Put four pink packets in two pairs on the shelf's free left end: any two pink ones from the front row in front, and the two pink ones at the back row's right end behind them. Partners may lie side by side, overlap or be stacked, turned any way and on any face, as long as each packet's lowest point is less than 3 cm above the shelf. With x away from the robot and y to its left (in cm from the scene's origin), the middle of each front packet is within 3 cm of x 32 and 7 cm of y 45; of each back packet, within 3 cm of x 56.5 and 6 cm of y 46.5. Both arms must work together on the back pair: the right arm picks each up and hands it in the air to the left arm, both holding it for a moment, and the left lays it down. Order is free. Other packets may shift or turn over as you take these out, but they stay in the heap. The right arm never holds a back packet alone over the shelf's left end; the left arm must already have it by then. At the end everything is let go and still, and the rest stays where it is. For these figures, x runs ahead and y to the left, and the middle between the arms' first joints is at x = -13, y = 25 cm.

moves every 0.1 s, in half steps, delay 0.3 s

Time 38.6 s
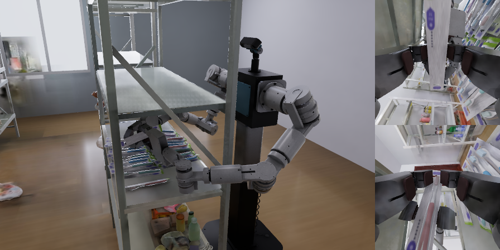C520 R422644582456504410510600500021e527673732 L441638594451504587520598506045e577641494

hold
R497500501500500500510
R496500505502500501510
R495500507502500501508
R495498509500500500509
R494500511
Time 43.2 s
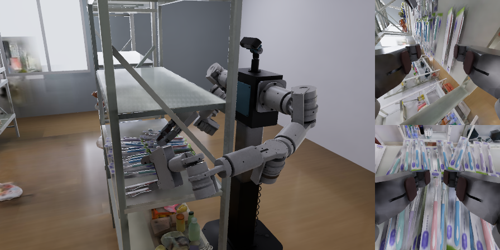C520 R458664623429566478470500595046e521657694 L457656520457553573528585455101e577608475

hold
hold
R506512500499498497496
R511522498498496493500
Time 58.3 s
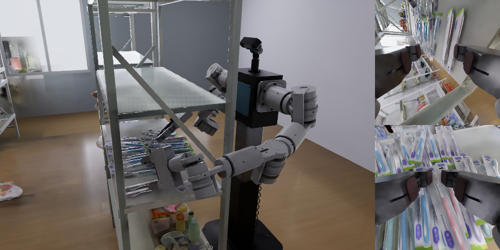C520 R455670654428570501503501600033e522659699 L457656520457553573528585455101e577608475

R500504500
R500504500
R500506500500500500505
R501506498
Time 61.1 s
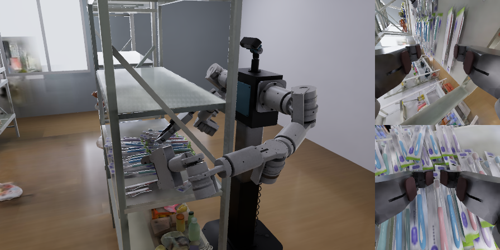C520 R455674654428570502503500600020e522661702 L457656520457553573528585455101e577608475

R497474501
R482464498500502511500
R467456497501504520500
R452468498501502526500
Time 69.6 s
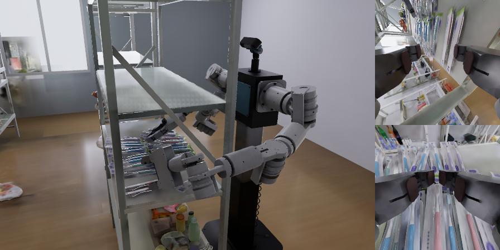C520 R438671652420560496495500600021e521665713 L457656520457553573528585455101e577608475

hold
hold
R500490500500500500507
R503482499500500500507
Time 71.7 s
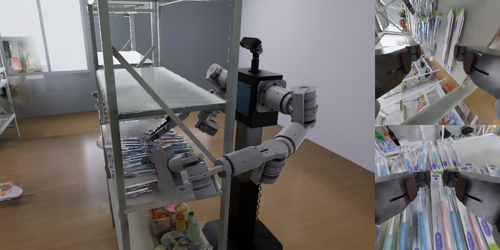C520 R445667652422563498502507600044e523663704 L457656520457553573528585455101e577608475

hold
hold
hold
hold
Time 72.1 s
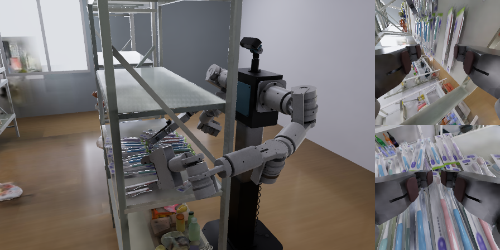C520 R446673653421561496505513599033e528667710 L457656520457553573528585455101e577608475

hold
hold
R499502497
R499504497
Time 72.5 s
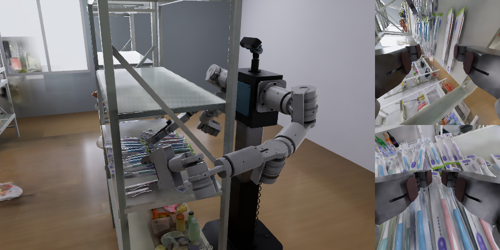C520 R446673653421561496505513599036e528667710 L457656520457553573528585455101e577608475

R501504498
R499502496
hold
R500502500
R500506500
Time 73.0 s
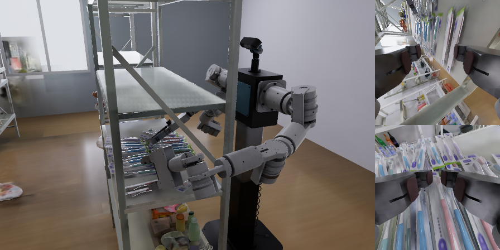C520 R446673652421561496505513599033e528667710 L457656520457553573528585455101e577608475

R500506500
R500500500
R500500500
hold
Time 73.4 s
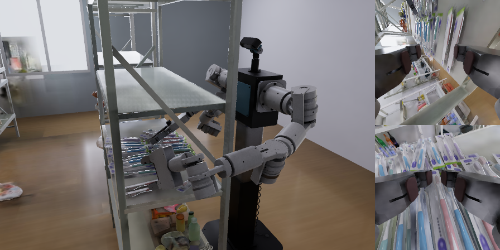C520 R445673652421561496505513599035e528668710 L457656520457553573528585455101e577608475

hold
R500502500
R500504500
R500506500
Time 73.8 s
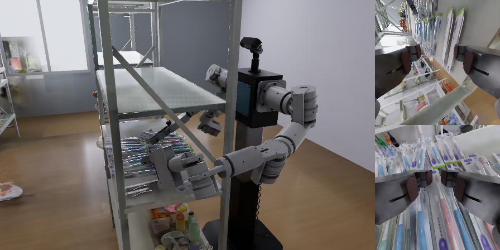C520 R445674652421561496505513599034e528668711 L457656520457553573528585455101e577608475

R500500500
R500500500
R501500498
R500498500
R500496500
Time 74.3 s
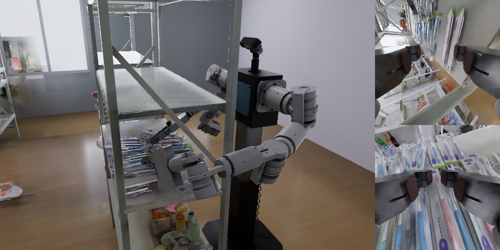C520 R445674652421561496505513599034e528668711 L457656520457553573528585455101e577608475

hold
hold
hold
hold
R501498504500500500508
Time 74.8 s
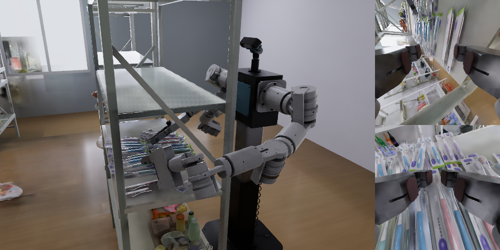C520 R445674652421561496505513599034e528668711 L457656520457553573528585455101e577608475

R502498507500500500508
R502498507500500500509
R503498510500500500509
R503498510500500500509
R501498509500500500510
R501490504
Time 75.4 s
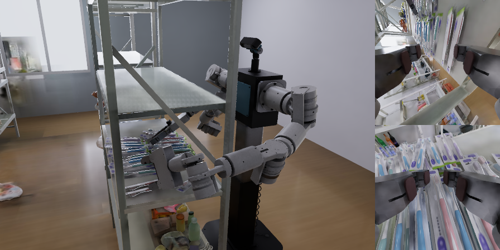C520 R446673653421561496505513599048e528668711 L457656520457553573528585455101e577608475

R500484500502498501500
R498476489511494504496
R495468479518490509495
R497480480516492508500
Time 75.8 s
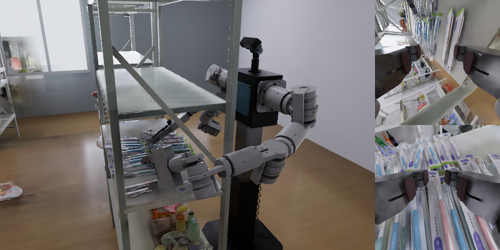C520 R446673655421561496505512599056e528668711 L457656520457553573528585455101e577608475

R497494484513494505500
R498498493508496503500
hold
hold
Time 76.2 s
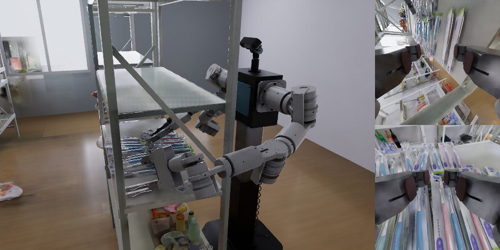C520 R446668652418558498500503600051e525665708 L457656520457553573528585455101e577608475

hold
hold
hold
hold
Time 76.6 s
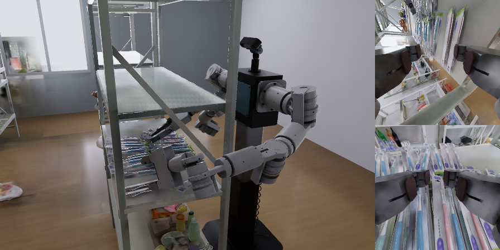C520 R446668651418557499498500600048e524665707 L457656520457553573528585455101e577608475

hold
R500502500498500499495
R499504502
R497504503
R497504503499500497500
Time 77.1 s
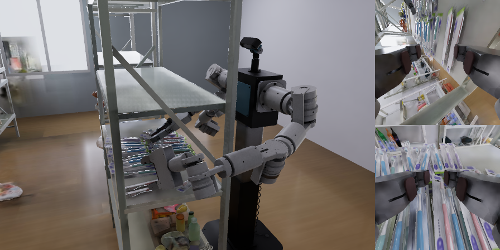C520 R446668651418557498498500600047e524665707 L457656520457553573528585455101e577608475

R499504504
R497502501
R497504501497500497500
hold
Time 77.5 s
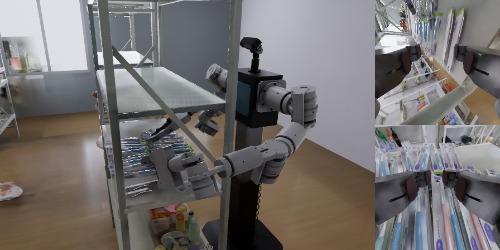C520 R445668651418558498498500600043e524665708 L457656520457553573528585455101e577608475

R497502501
R497502503
R499504504
R497504501499500497500
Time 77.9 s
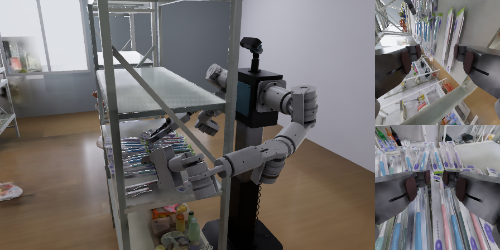C520 R445669651419559498498501600045e524665708 L457656520457553573528585455101e577608475

R497504501
R497502501496500499500
R499504504
R499502504
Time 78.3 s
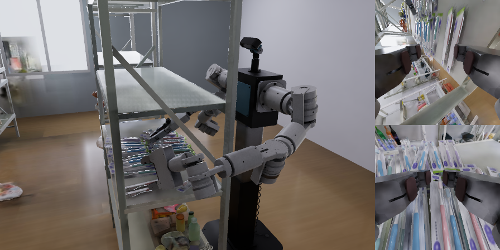C520 R444670652420560498498501600043e524665709 L457656520457553573528585455101e577608475

R497502501
R497504501499500497500
R499504502
R497504501
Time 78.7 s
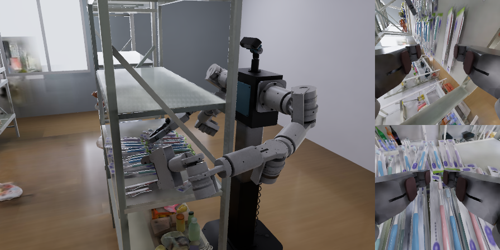C520 R444670653420560497498503600045e524665710 L457656520457553573528585455101e577608475

R497504501499500497500
R499504504
R499504504
R497504501498500499500
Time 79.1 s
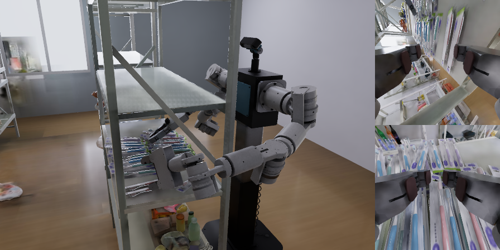C520 R443671653421561496498503600043e524666710 L457656520457553573528585455101e577608475

hold
R499504502
R499504502498500499500
R499504502
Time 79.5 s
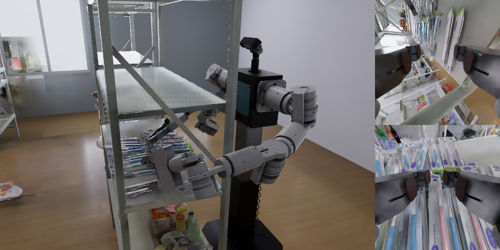C520 R443672653421562496498504600045e524666711 L457656520457553573528585455101e577608475

R499506502
R499506502499502497500
R500504500
R498502499
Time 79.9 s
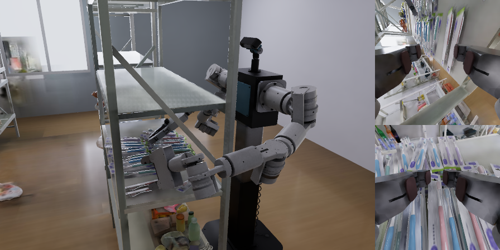C520 R443672654421562495498504600043e524666712 L457656520457553573528585455101e577608475

R498504499
R501504498
R501504498
R501504498
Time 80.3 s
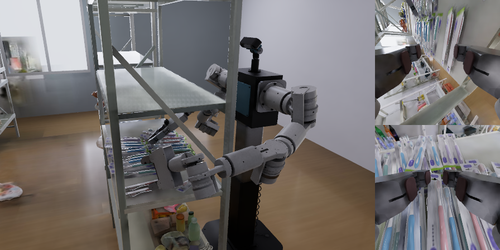C520 R443674654422563496498505600045e524666712 L457656520457553573528585455101e577608475

R501504498
R501506498
R500506500
R501502498
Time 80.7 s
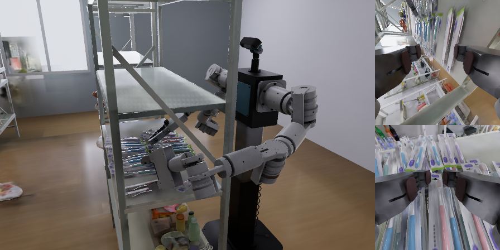C520 R443674653422563496498505600043e524667712 L457656520457553573528585455101e577608475

R501502496
R500500494
R500500494
R500500500
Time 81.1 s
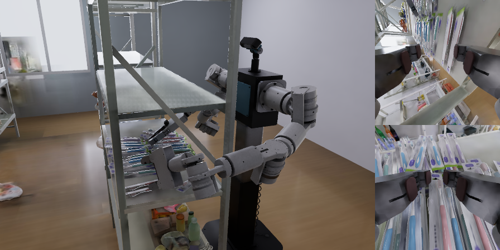C520 R442674653422562496499505600044e525667712 L457656520457553573528585455101e577608475

R500500500
hold
R500498500
hold
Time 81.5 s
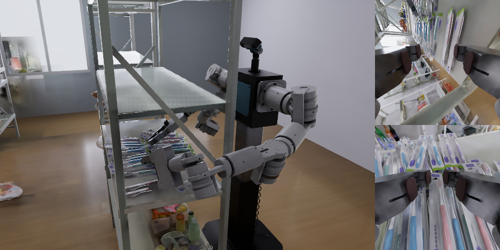C520 R442674652422562496499505600044e524667712 L457656520457553573528585455101e577608475

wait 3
R501498498
R501498496
R502500494
R500500494
R499500496
R501500496
R501500496
R499500496
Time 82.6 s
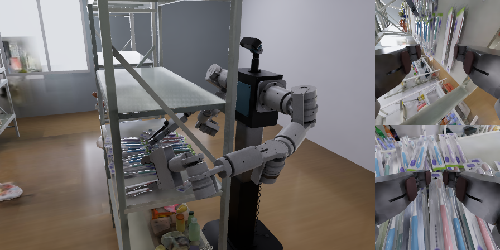C520 R443674652422562496499505600044e524666711 L457656520457553573528585455101e577608475

R499500496
R502500494
R502500494
R499500496
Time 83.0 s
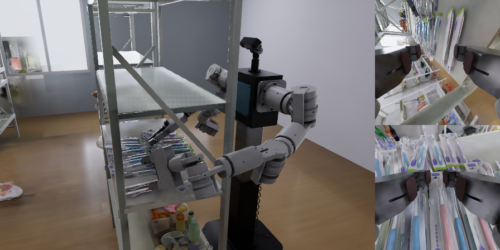C520 R443674651422562496499505600044e525666711 L457656520457553573528585455101e577608475

R499500496
R501500496
R502500494
R502500494
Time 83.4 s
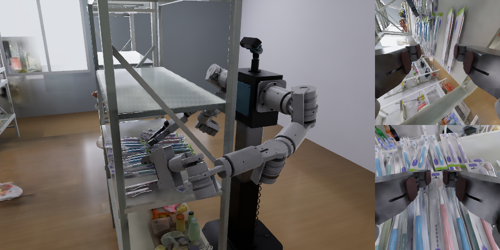C520 R443674650422562496499505600044e525666710 L457656520457553573528585455101e577608475

R501500496e487494500
R499500496e487494500
R499498496
R501500496
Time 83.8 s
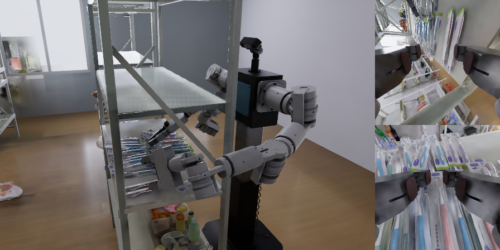C520 R443674649422562495499505600044e525666709 L457656520457553573528585455101e577608475

R499500496
hold
hold
hold
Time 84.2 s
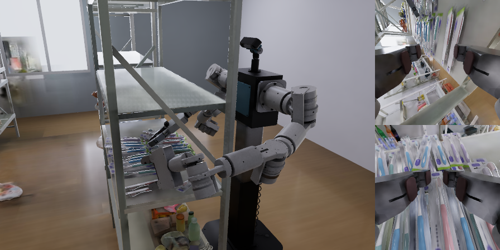C520 R443675648422562496498505600044e523665709 L457656520457553573528585455101e577608475

hold
R504488499
R508476501501498503500
R516480502502494505500
R522490504502490507500
R514498503501494504492
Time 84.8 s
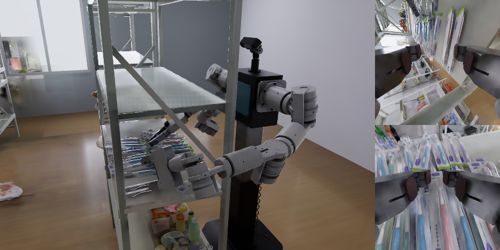C520 R444674648422563496498504600044e524665709 L457656520457553573528585455101e577608475

R504504501500500500492
hold
hold
hold
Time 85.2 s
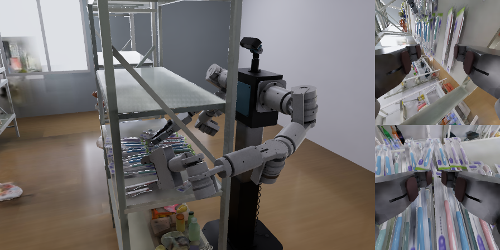C520 R447672648420560493494503600036e524666711 L457656520457553573528585455101e577608475

hold
hold
hold
R500500506502500501506
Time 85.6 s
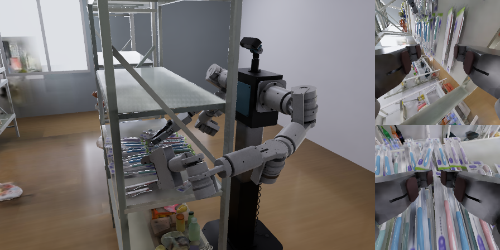C520 R447672648420560493494503600032e524666711 L457656520457553573528585455101e577608475

R499498515504500499505
R498496516504500499500
R499496515504500501500
R499498508
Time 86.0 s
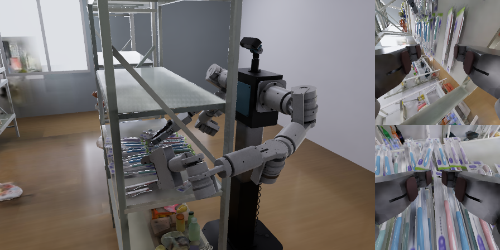C520 R447672649420560493494503600038e524666711 L457656520457553573528585455101e577608475

hold
R500500500500500500505
R500500500500500500505
hold
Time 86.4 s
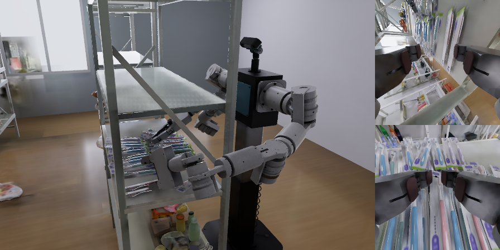C520 R447672651420560495494500600035e523666711 L457656520457553573528585455101e577608475

hold
hold
R500502500
R500504500
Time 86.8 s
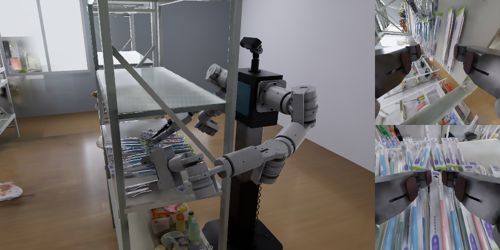C520 R447672651420560495494500600039e523666711 L457656520457553573528585455101e577608475

R500504500
R500506500
R500506500
hold
R500504500
R500504500
R499504502
R499506502e515506501
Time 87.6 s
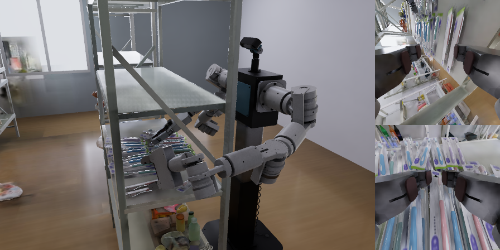C520 R447672651420560495494500600039e524666712 L457656520457553573528585455101e577608475

R500506500e517508500
R502506501
R500504500
R500506500
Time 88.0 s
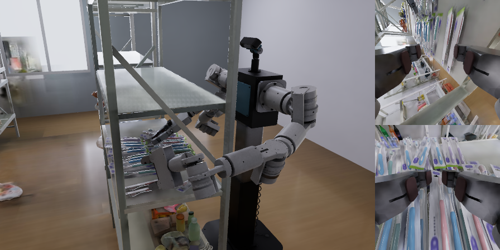C520 R447673652420560495494500600039e525667713 L457656520457553573528585455101e577608475

R500500500
R500500500
R500500500
hold
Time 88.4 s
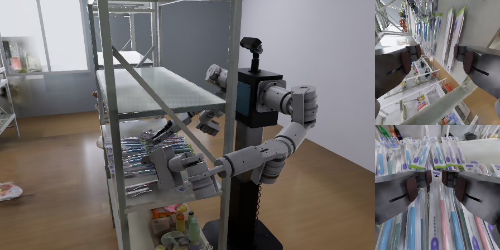C520 R447673651420559495494501600038e526667713 L457656520457553573528585455101e577608475

R501500498
R499502496
R499502496
hold
R501502496
R502502494
R500500500
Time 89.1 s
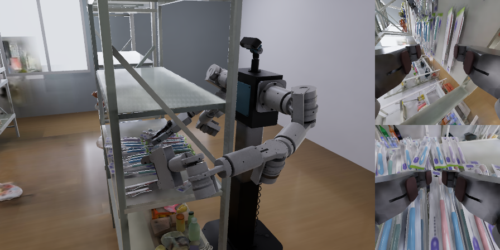C520 R446674651420559495494500600038e526667713 L457656520457553573528585455101e577608475

R500500500
hold
hold
R500496500
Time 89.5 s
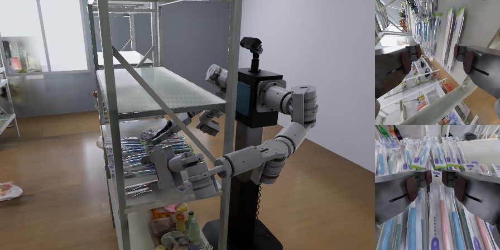C520 R446674651420559495494500600038e526667712 L457656520457553573528585455101e577608475

R499492502
R499496502500500500506
R499500502500500500506
R501500503
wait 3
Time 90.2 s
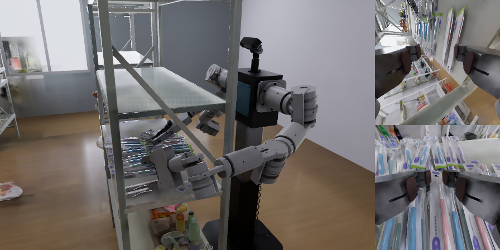C520 R447673651420560495494500600043e526667712 L457656520457553573528585455101e577608475

hold
hold
hold
R499500502
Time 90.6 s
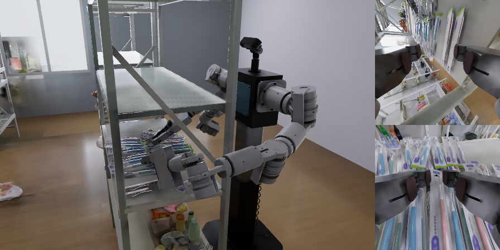C520 R447673651420560495494500600042e526667712 L457656520457553573528585455101e577608475

R499500504
R499502504
R499504502
R499504502
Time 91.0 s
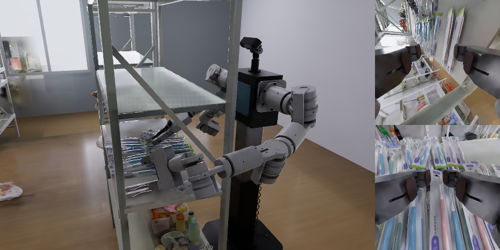C520 R447673651420560495494500600044e526667712 L457656520457553573528585455101e577608475

R499504502
R500506500
hold
R501502498
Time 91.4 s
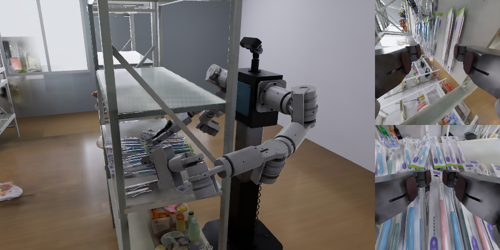C520 R447674652420560495494500600042e526667713 L457656520457553573528585455101e577608475

Re512504496
R501500496e512504496
R502502494
R501502496
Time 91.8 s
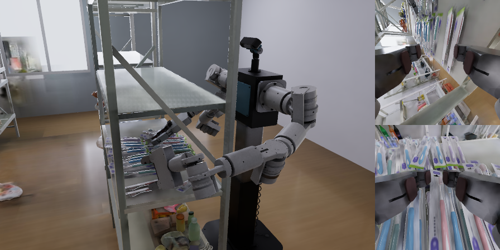C520 R446674652420559495494500600043e526668713 L457656520457553573528585455101e577608475

R501502496
hold
hold
hold
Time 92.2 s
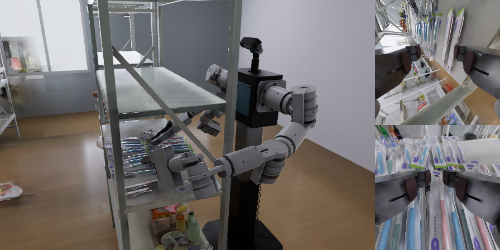C520 R446674651420559495494500600043e527668712 L457656520457553573528585455101e577608475

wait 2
R496492499500500500507
R494482500500500500507
R487486502500500500511
R481494500500500500512
R489498502
